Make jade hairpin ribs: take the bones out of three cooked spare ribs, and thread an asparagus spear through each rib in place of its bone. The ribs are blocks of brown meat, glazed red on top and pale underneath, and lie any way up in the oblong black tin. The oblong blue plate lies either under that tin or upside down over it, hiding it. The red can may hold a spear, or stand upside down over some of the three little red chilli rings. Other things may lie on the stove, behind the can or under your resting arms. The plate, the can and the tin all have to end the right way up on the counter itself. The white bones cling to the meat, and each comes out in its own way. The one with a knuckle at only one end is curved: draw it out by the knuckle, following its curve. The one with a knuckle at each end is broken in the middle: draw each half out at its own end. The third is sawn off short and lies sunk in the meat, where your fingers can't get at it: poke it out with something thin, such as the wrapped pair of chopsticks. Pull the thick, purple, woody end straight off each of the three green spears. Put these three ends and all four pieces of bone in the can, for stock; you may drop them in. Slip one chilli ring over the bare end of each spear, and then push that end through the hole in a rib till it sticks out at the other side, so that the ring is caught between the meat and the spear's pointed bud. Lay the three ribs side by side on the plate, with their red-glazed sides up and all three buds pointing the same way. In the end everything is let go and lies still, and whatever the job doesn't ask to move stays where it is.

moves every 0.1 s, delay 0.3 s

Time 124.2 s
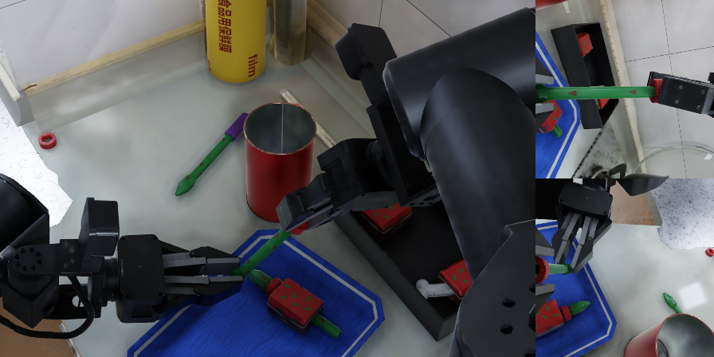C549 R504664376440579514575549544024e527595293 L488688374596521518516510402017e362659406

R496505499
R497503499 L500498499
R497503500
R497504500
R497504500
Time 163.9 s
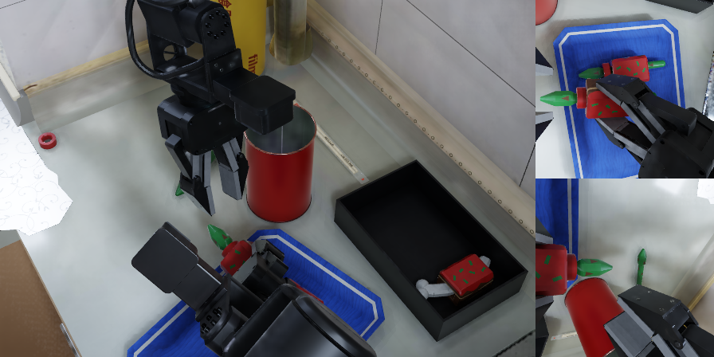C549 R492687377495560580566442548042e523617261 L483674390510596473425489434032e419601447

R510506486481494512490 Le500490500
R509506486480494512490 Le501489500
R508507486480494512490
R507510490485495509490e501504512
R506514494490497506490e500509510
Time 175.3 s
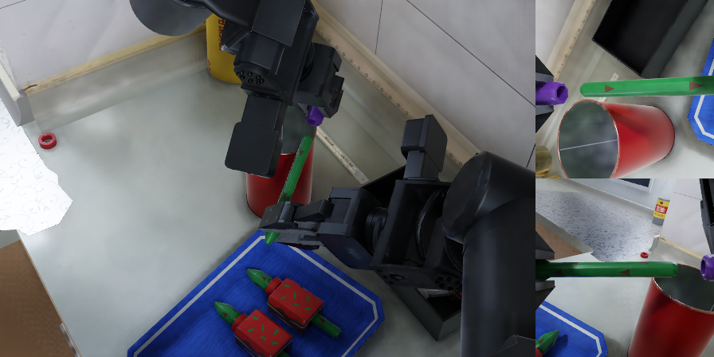C549 R498676383421546541552585504018e524619293 L512666420529585544409510540019e438568429

L481508506508506502490e501502501
L490505503504503501490
L494503500
hold
hold
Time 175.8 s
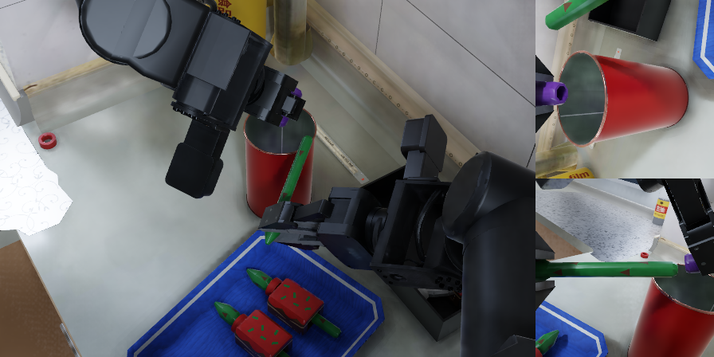C549 R498676383421546541552585504018e524619292 L502669423537576554416501555019e439566427

hold
R498501497502499497490 L499501500500500500518
R497502495504498494490 L499500500500500500518
R494504490508496488490 L499500500500500500515
R491505485512494483490
R487504482513493480490 L493500502498502503500
R485503483513494479490 L487500504496504506500e479494512
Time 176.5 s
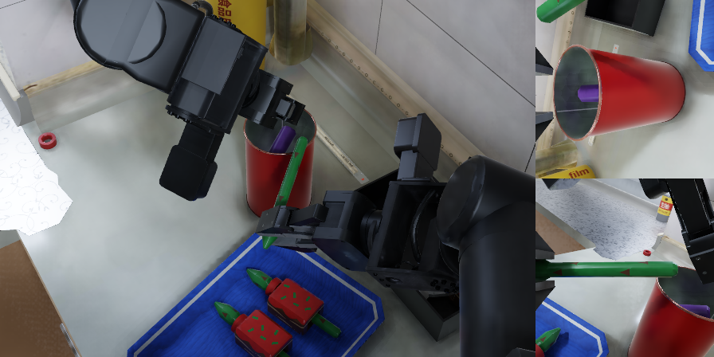C549 R497676382424550541558581509018e525619288 L501670423536575555417500555034e438566427

R483500485512495479490 L476498509492507511500e462486517
R482498486511496479490e496505469 L468497511489510516500
R481495489510498479490e495507475 L465496515489510517506
R479493491509500480490 L465499515490511516506
R479492493509500479490 L463509515490511518500
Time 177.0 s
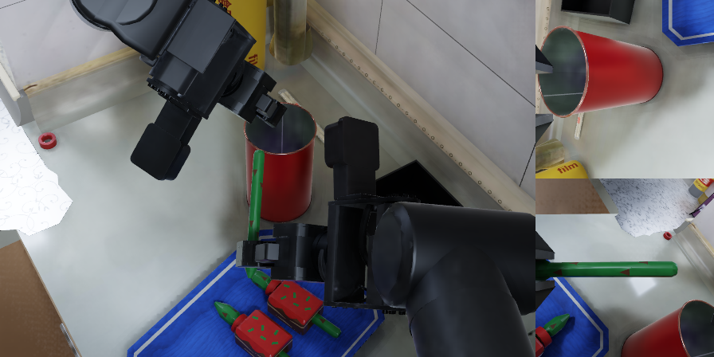C549 R491679374443568546582549529018e525618272 L494671424530584544423494564035e430563431

R480493495510499478490 L463515515490512520500
R481494498511496478490 L463525514491512521500
R483495501512494478490 L462533512492512522500e517525508
R485496504511493481490 L458537511491513523500e521533510
R485497504510492484490e497512506 L458537510490512523500
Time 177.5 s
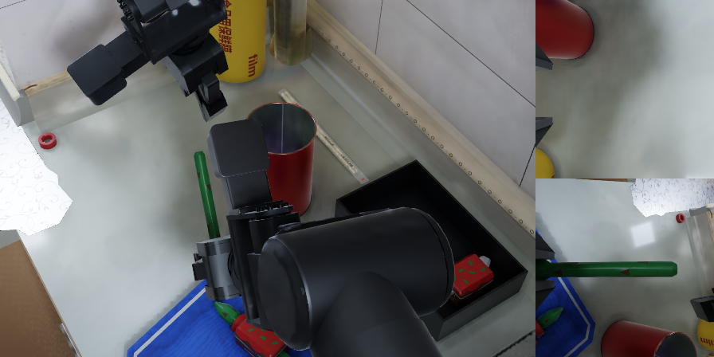C549 R483675372474577559594506534018e523620265 L475675430506597523444484581041e419559435

R490499503507495488490e497511504 L455532513489512522500
R491500501505497494490 L450528515488512522500
R496500501502498497490 L444522519488511522500e508541509
R497501499 L441518519487511522500e502544510
L445515516486508519500
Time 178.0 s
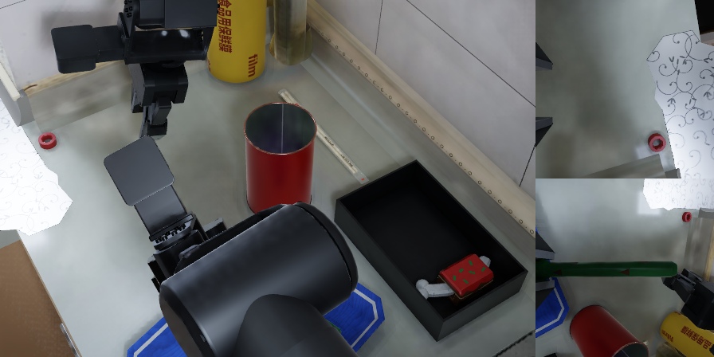C549 R478674374491572569587472541018e522623266 L454691437470595510473482595041e429574437

L450512514487507518500
L465508509491505513500
L478506503494503508500
L490502501497501503500e506500497
L496501500e506495496
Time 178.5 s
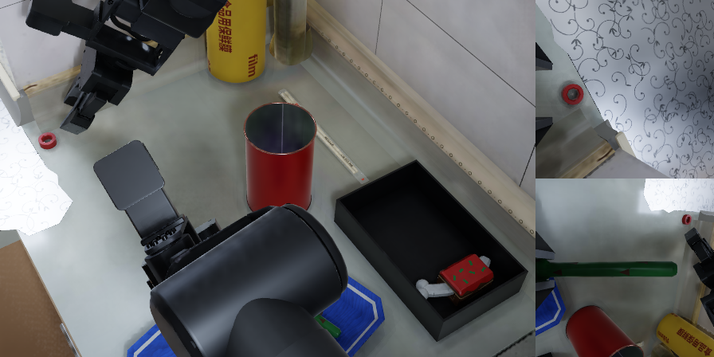C549 R477674374491571569586470542018e522624267 L427698448439579500495496600041e431591441

L499498501
hold
hold
hold
L494507499
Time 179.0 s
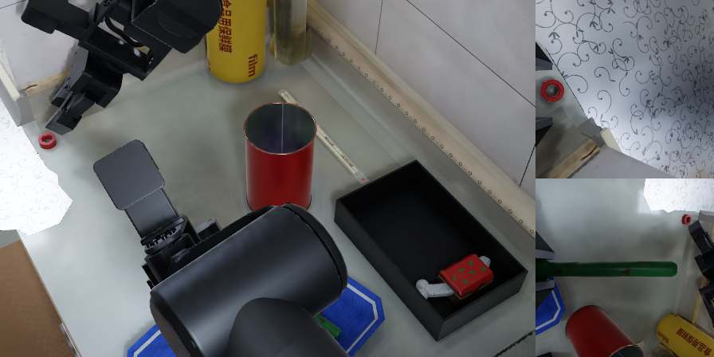C549 R477674374491571569586470542018e522624267 L423699448436577498497500600041e432594440

L489514498
L481520496
L478524496e497510502
L482517497e499507500
L489508499
L497503499500500500460
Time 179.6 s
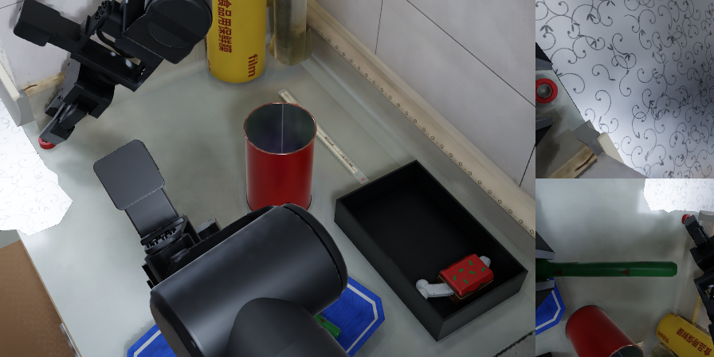C549 R477674374491571569586470542018e522624267 L420704448436577499497500600041e431596441

L498502499500500500460
L499500499500499500471
L499500500500499500476
L499500500500500500476
L499500500500500500476
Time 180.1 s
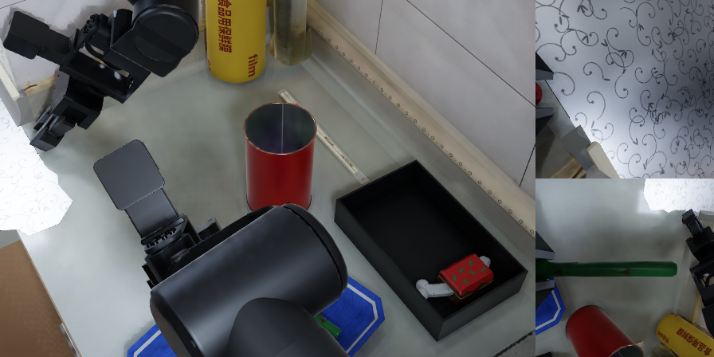C549 R477674374491571569586470542018e522624266 L415708448436577498497500600024e431598441

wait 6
R504499500502498502490 L500492500
R507498499503496504490 L500484500
R515500496503494508490 L516473489497494496490
R518498496505492511490 L531466478494488493490
R519501495504495507490 L545463470492484490490
R512503496502497505490 L550463466491483488490
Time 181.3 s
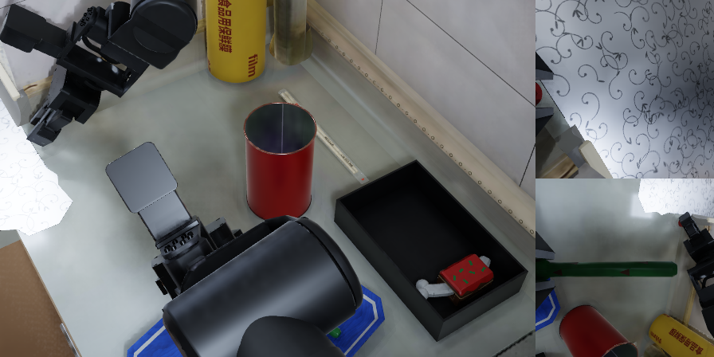C549 R479673374484568572585473545018e522622262 L415704446436577496495501600024e429594442

R503502497500498503490 L549461464490484489490
R502502498 L546459463488485490490
L543458461487487492490
L541457460487488492490e504476491
L539456460486488493490e505477490
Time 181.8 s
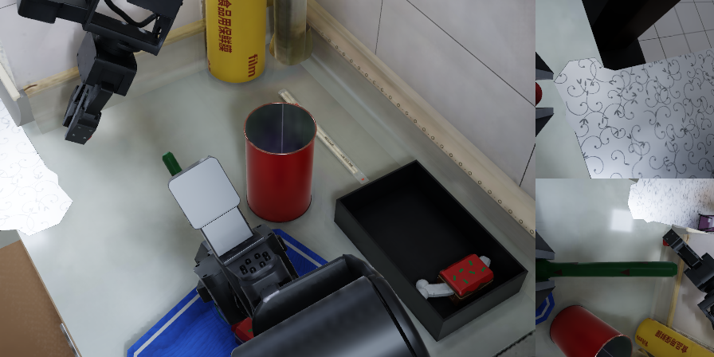C549 R485672373472562574584478550018e520619252 L436686428455582466469521593025e426581441

L537455462486488494490
L536454463485487496490
L536452464484486496490
L534454466484486497490
L532456467484486497490
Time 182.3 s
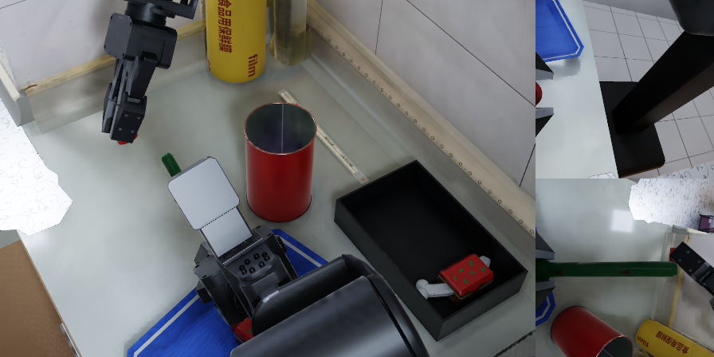C549 R484672373472562573584478550018e520619252 L456663405476573436452549573025e427571438

L519479476491492498490
L505501485
L500506492
L500502496
hold
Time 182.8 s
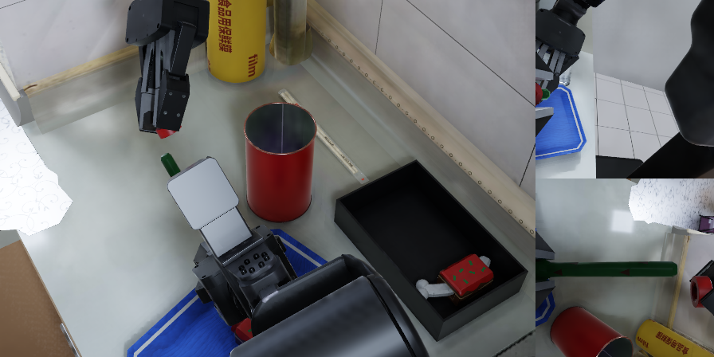C549 R484672373472562573584478550018e520619252 L470645390494556417442566548025e428565434

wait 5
L498500498
L495500496
L496499497
L497500497
L497501496
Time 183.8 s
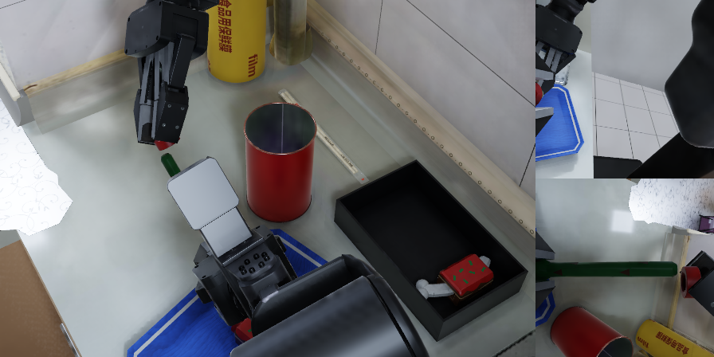C549 R484672373472562573584478550018e520619252 L469646387494556417442565549025e429565434

L497501497
L501502498
L503504498e501507504
L503505497e501509504
L504505497
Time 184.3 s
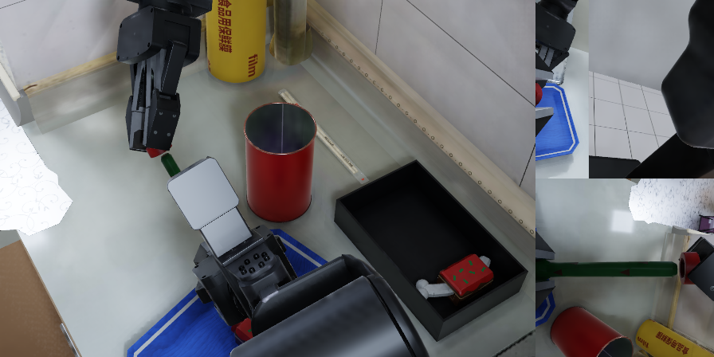C549 R484672373472562573584478550018e520619252 L468647385494556417442565548025e428564434

L505505497
L504505497
L503504498
L503503498
L503504498
